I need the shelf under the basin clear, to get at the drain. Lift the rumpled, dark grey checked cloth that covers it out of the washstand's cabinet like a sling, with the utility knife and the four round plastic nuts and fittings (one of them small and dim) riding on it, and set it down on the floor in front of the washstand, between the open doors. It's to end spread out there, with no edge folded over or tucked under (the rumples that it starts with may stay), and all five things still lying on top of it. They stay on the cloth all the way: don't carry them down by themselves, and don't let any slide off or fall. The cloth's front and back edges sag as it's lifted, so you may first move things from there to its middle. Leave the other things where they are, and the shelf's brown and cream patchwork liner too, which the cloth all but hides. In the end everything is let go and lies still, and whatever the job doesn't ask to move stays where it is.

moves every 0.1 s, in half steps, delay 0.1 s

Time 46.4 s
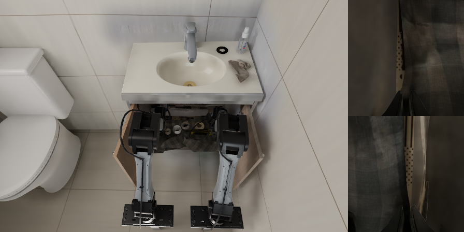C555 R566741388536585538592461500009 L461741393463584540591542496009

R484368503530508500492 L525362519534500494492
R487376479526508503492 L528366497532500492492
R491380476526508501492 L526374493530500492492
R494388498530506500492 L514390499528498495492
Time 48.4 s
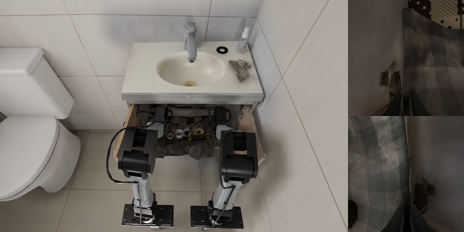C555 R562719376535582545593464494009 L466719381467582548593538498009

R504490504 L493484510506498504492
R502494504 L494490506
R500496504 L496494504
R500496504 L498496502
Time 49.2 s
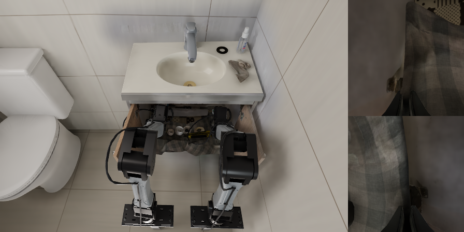C555 R562717377537581546592462492009 L465717383466579550592539501009

hold
hold
hold
hold
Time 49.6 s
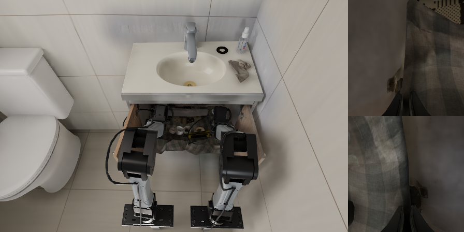C555 R562717377537581546592462492009 L465716383466579550592539501009

hold
R499500478498500500492 L501502476498500500492
R498500456496500500492 L500502454496498498492
R498504416490502501492 L495506412490496499492
R496516386484504501492 L494520380482494499492
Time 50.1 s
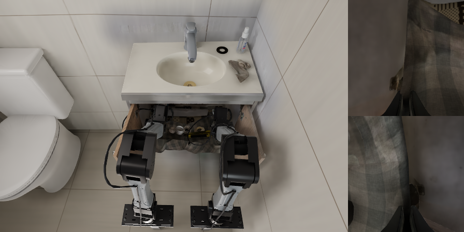C555 R562715374537580548592462491009 L465714381466578552592539501009

R495524364478506503492 L493528358478492499492
R495522358480508503492 L492528352480490499492
R496534356482508501492 L490542350482488501492
R498548356484508499492 L490554350484488501492
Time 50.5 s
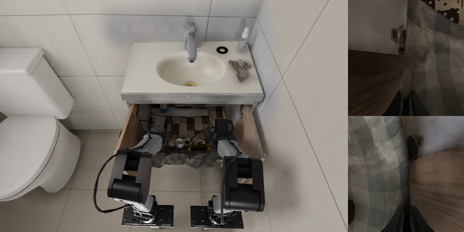C555 R561715354537583541592462493009 L465713361465582545592539499009

R499576370482508499492 L489580364484488501492
R500594386482508501492 L490596382484488503492
R502618416484508501492 L489620412486488503492
R503634434484506501492 L488636431486490503492
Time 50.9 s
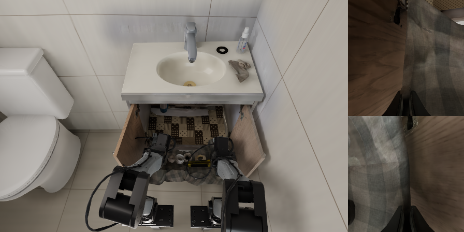C555 R560723337540583539591460492009 L465722344464583543592540500009

R501656442478506503492 L483658435480490503492
R499670434474506503492 L482668433476492505492
R499670436474506503492 L481668435476494505492
R499668436474504503492 L480664433476496507492
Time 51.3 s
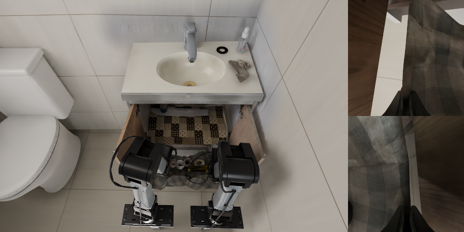C555 R561744337541582541591460489009 L466745343464582544592539504009

R497662442474504501492 L480658433476496507492
R498656454478502501492 L483650445480496507492
R498644466484502499492 L486640463484496507492
R498640468484502499492 L484636465486496507492
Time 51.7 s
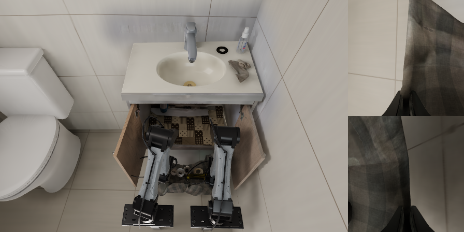C555 R561769335542583536591459490009 L465770341463583541592540502009

R498632468486502499492 L484628463486496507492
R498628470488502499492 L482624461486494509492
R500618466486500497492 L478612461486496509492
R502608464486498497492 L476604459489500511492
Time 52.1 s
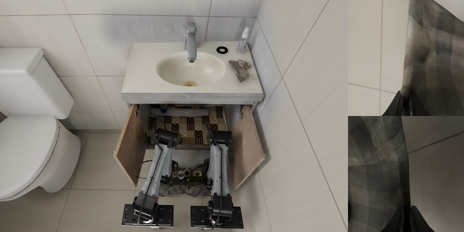C555 R561790337543583536590458490009 L466791344461583540591541502009

R508598462488496495492 L468594456489502511492
R512594455486494495492 L461588450487504513492
R511586449482492495492 L459580448485504513492
R513580445482492495492 L461574444485504513492
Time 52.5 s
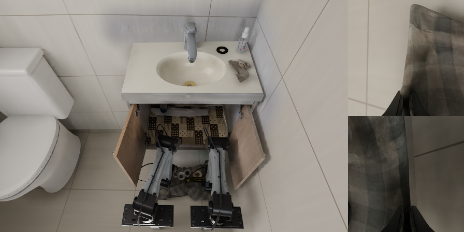C555 R563804339545581537589455491009 L464805346460581543590544501009

R509568447484494495492 L465562442483504511492
R507562446484494497492 L467556440483502511492
R503550448484496499492 L471546439482500509492
R501544448486498501492 L475540437482500507492
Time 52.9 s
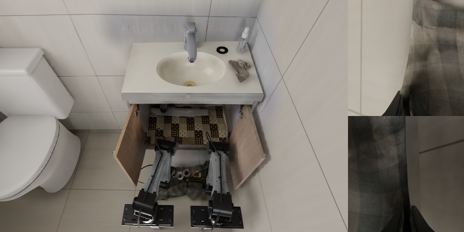C555 R565812339548580538587451494009 L462812347457579544588548499009

R497534448486500503492 L477530435482498505492
R495528446486500503492 L477526435482498503492
R493524446486500505492 L478522433482498503492
R493524446486500505492 L478522433482498503492
